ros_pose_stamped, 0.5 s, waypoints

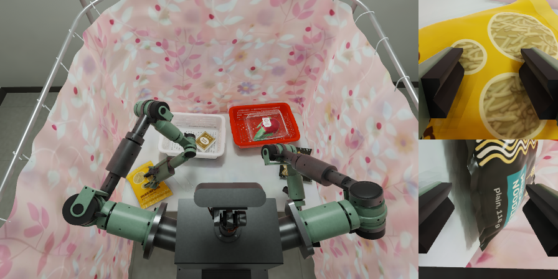R 293 -375 54, 81 -29 -51, 48 -18 86, 54. L 298 387 49, -14 73 -66, 98 19 0, 44. Camera -183 29 1303, 50 2 -87, 0 -100 -3
right_pose: {position: {x: 0.2930, y: -0.3747, z: 0.0537}, orientation: {x: 0.713, y: 0.496, z: 0.286, w: 0.404}}
right_gripper: {position: 0.0544}
left_pose: {position: {x: 0.2978, y: 0.3873, z: 0.0489}, orientation: {x: -0.581, y: -0.704, z: -0.261, w: 0.316}}
left_gripper: {position: 0.0438}

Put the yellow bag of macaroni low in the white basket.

right_pose: {position: {x: 0.2931, y: -0.3748, z: 0.0538}, orientation: {x: 0.713, y: 0.496, z: 0.286, w: 0.404}}
right_gripper: {position: 0.0566}
left_pose: {position: {x: 0.2443, y: 0.4037, z: 0.0476}, orientation: {x: -0.702, y: -0.584, z: -0.315, w: 0.260}}
left_gripper: {position: 0.0453}
